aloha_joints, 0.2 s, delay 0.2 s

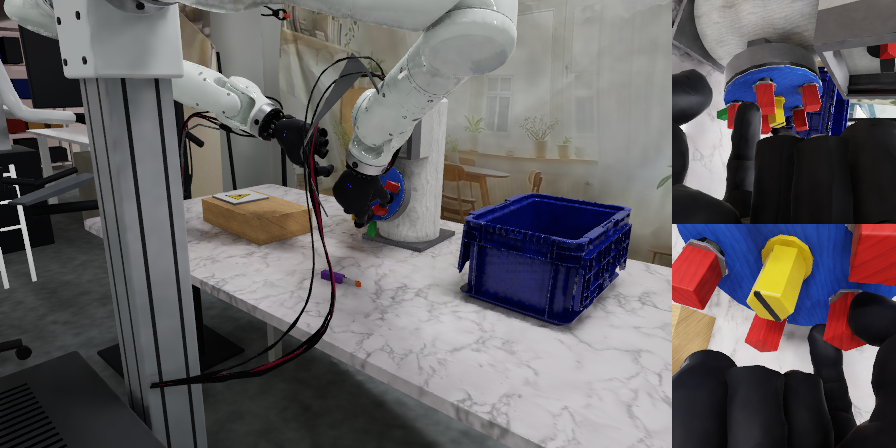R joints -15 -53 -17 -93 -144 -25 -30, 483 -65 111, 82 -14 -56, 26 -77 58, 15, tips -10 -145 193, -1 -159 185, -30 -138 94, -13 -136 83, 2 -128 80. L joints 20 -32 8 -106 115 -6 21, 465 81 191, 74 4 -67, 5 -100 -1, 26, tips -33 150 185, -22 173 181, -29 139 86, -18 136 76, 1 130 70. Camera -291 -662 371, 70 65 -29, 68 -73 0
[0.347, -0.564, 0.147, -1.847, 2.003, -0.100, 0.358, 0.27, -0.033, 0.150, 0.185, -0.022, 0.173, 0.181, -0.029, 0.139, 0.086, -0.018, 0.136, 0.076, 0.001, 0.130, 0.070, -0.253, -0.918, -0.293, -1.624, -2.511, -0.435, -0.524, 0.16, -0.010, -0.145, 0.193, -0.001, -0.159, 0.185, -0.030, -0.138, 0.094, -0.013, -0.136, 0.083, 0.002, -0.128, 0.080]

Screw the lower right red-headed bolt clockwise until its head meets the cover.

[0.347, -0.564, 0.147, -1.847, 2.003, -0.100, 0.358, 0.31, -0.032, 0.150, 0.185, -0.022, 0.173, 0.181, -0.029, 0.139, 0.086, -0.018, 0.136, 0.076, 0.001, 0.130, 0.070, -0.523, -0.764, -0.144, -1.560, -2.305, 0.075, -0.366, 0.00, -0.010, -0.145, 0.193, -0.001, -0.159, 0.185, -0.030, -0.138, 0.094, -0.013, -0.136, 0.083, 0.002, -0.128, 0.080]
